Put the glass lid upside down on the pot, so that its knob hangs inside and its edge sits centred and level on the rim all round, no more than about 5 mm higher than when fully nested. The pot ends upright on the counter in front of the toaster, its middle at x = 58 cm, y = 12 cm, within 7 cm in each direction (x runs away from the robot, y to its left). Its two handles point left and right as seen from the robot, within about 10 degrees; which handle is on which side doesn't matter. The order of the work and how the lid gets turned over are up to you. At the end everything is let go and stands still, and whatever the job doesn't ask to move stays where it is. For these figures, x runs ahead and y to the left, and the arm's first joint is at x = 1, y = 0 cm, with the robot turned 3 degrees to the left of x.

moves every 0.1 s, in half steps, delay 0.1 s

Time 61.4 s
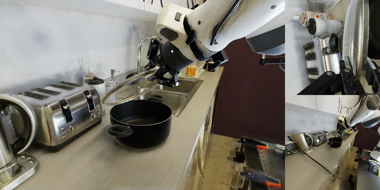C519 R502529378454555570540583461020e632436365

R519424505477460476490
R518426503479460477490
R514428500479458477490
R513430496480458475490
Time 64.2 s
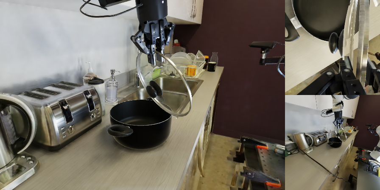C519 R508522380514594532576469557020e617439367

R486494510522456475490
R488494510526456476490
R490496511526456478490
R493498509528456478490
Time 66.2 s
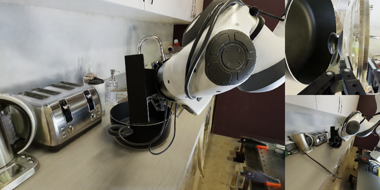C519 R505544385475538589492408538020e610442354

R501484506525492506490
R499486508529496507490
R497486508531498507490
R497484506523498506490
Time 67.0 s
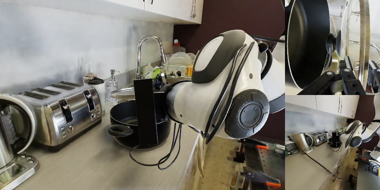C519 R506548386469524592491403523020e605445349

R493462503507502505490
R496466501505502505490
R498478500
R500488500
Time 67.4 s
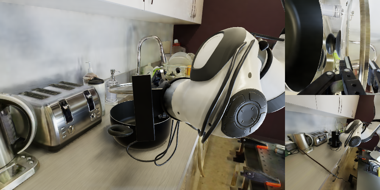C519 R505544387470521593494402520020e605445349

R504494501
R504498503
R504498503
R506500503
R506500503
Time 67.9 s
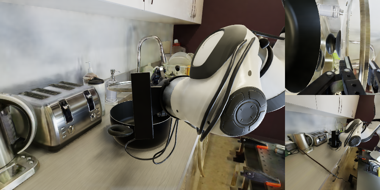C519 R504543386470520593495402519020e606444349

R506502503
R506502503
R506504503
R504502503
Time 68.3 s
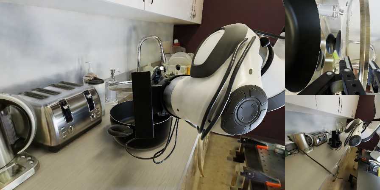C519 R505543386470520593495402520020e606444349

hold
hold
hold
hold
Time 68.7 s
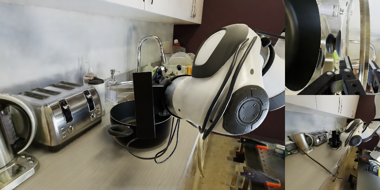C519 R505543387470520593494402520020e606444350

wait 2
R497526508
R496548514
R495570519
R492584523502500500490
R491574517
R490572515505500505490
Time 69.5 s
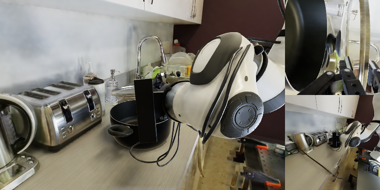C519 R506549390470522593492402520020e604445349

R487564508505500507490
R487558508503500507490
R485546504501502506490
R485540504501502506490
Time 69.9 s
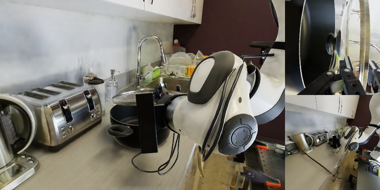C519 R507556391469521593491402519020e600448346

R484536501501502506490
R484536501501502506490
R482534501501502506490
R482536501501502506490
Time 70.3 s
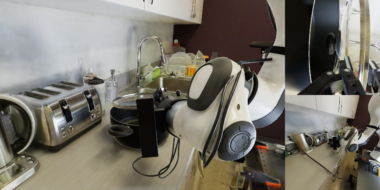C519 R507559392469521593491402519020e598449345

R484536501501502506490
R484538501501502506490
R484534501501502506490
R484528501501504506490
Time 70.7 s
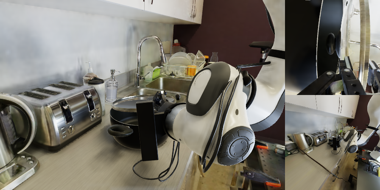C519 R507562391469521593490402519020e597450344

R484524501501504508490
R486520502501504508490
R488520502501504508490
R488520502501504506490
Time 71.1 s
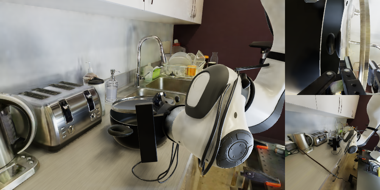C519 R506562391469521593491402519020e596451343

R490520502
R491516503
R498512502
R502504500
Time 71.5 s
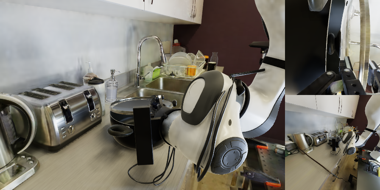C519 R504565392469519593494402518020e594453341

R506498501
R508496501
R510496502
R510496502
R510496502
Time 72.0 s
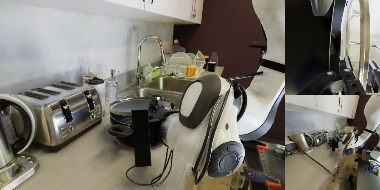C519 R503565392469518593494402518020e592454341

R510498502
R510498502
R508498501
R506498501
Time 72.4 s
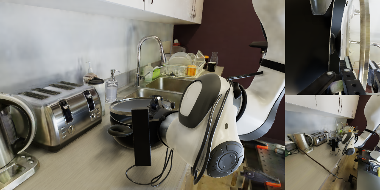C519 R504565392470519593495402518020e593454341

R506498501
R506498501
R504498501
hold
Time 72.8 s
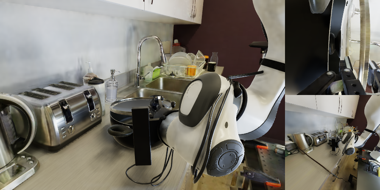C519 R504565392470519593495402518020e593454341

hold
hold
R498496500492498497514
R496494501484498496500
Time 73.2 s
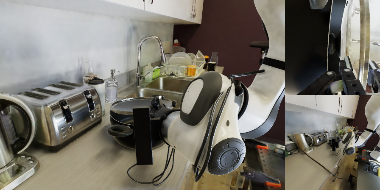C519 R505565392470520593494402519020e594453342

R495492503479498495510
R497492504473498492505
R499492504471500491504
R501494506471500491508
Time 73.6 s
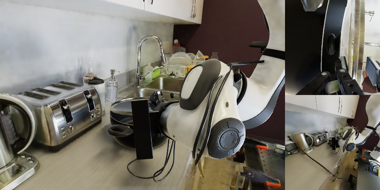C519 R504563392470528591491404527030e597450345

R502498502471500491516
R502504498469500491509
R503508494469500491508
R501510492469500491500
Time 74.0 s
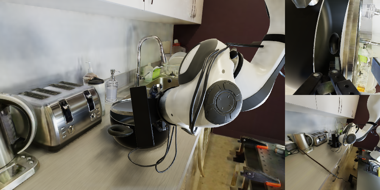C519 R505562393472542586487409540046e602446352

R502512490469500491500
R502512490469500491500
R500512490469500491500
R500510490469500491500
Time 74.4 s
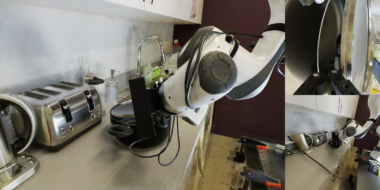C519 R506563392475555579482417552046e606443357

R499510492471500491500
R499510492471500493500
R502512486479500495500
R503514478484500498500
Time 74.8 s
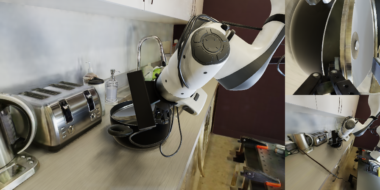C519 R506564391478567571478425563046e609442360

R504516472490500498500
R505520466494500499500
R506518458
R508514451
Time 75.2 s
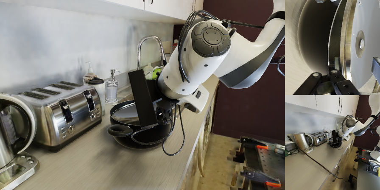C519 R508565389478570568477428566046e610441361

R509490445
R511466441503502505500
R514430437507504505500
R518404434509504507500
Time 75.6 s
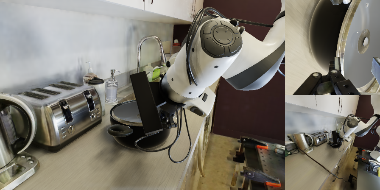C519 R509564382478570568476428566046e612440361

R514424450505504507500
R507454469
R502486486
R501506496
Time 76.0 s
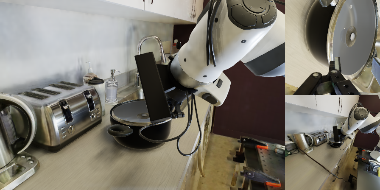C519 R511552375476567570479426564046e619438363

R500512498
R498510498
R494508497
R492508497
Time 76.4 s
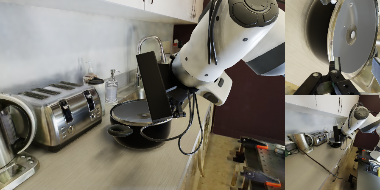C519 R512552375476568570479426564046e619438363

R492506499
R492504499
R490502500
R490498498
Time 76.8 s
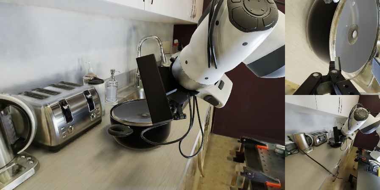C519 R512553375477567570478426564046e618438363

R492498499
R494498499
hold
hold
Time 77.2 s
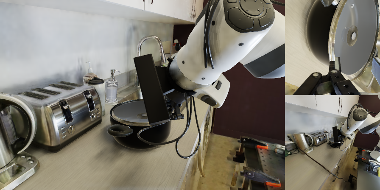C519 R511553375477567570479426564046e618439362

hold
hold
R508508503510494504500
R515518506521490509500
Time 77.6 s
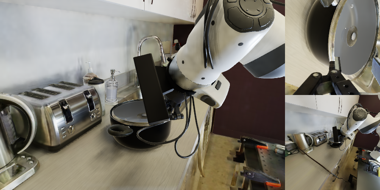C519 R511553374477567571480426564046e617439362

R519526509530484513500
R525532510534480515500
R527534510536478516494
R525530510536478518494
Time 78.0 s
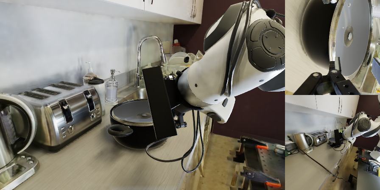C519 R513557376470556577481417553046e615439359

R523526508536478518493
R521524505536476518500
R521524505536476518500
R521526505536476518500
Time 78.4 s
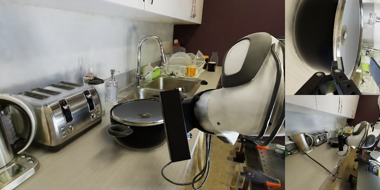C519 R516561378460540583485408537039e611441354

R519526505536476518500
R520528503536476516500
R513526506532476513495
R507524509528478513495
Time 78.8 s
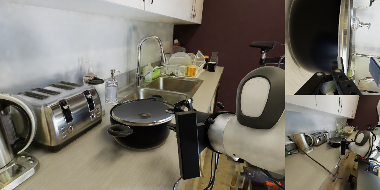C519 R520565379451522584491402520039e605445347

R496518516519482509495
R487512520511486506500
R483506520508488503500
R479500521504490501500
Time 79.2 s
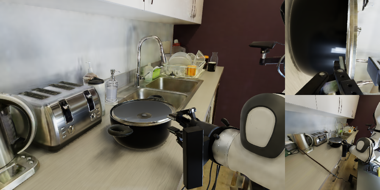C519 R520570381446512583494401510034e599450342

R478498523502492500500
R478500523502492500500
R479502521500494500500
R479506519500494500500
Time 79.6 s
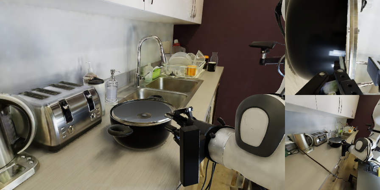C519 R518569384445510583494401509034e598451342

R481508515500492500500
R484508510500492498500
R489508506498492498500
R491508505498492498500
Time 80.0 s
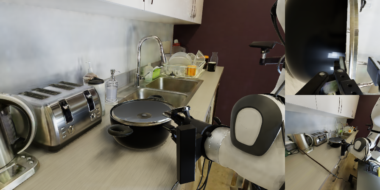C519 R517569386445509583495400508034e596451342

R491506503498492498500
R491506503498492498500
R495506505
R499504504
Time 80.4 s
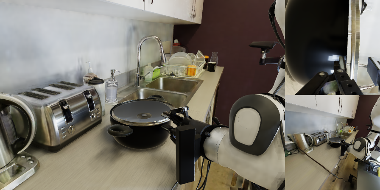C519 R516570386443510582494400508034e596451342

R504502501
R506500499
R507498497
R505498497
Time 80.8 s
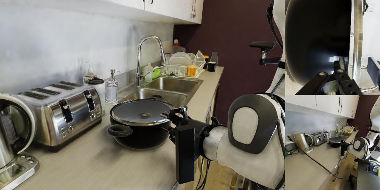C519 R515571387443511581494401508034e596451342

R503496496
R501496496
R501496496
R500496498
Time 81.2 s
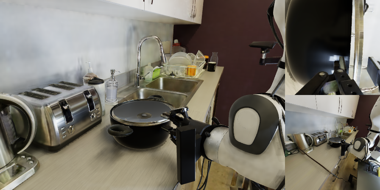C519 R516571386442511581493401508034e596451342

R502496500
R502496500
R502496502
R502496502
R502496502
R502496502
R502496500
R502496500
R502496500
R502496500
R500496500500502502466
R500496500500502502466
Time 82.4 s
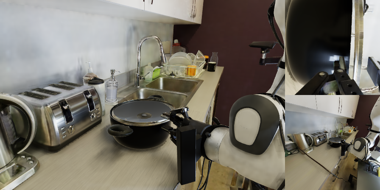C519 R516571386442511581493401508034e596451342

R500496500500502500466
R502498500500502500481
R502498500500502500487
R502498500500502500487
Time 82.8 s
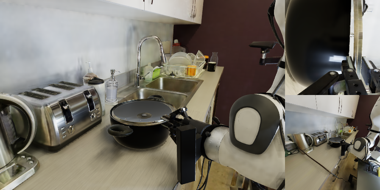C519 R516570386442511581494401509013e596451342

R502498500500502500487
hold
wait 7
R505496493
R509494483
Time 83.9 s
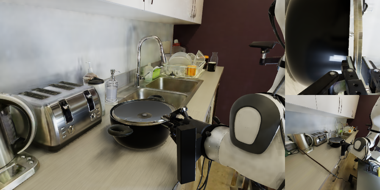C519 R516570386443511581494401509013e597451342

R512490474
R513488468
R513488466
R514488464
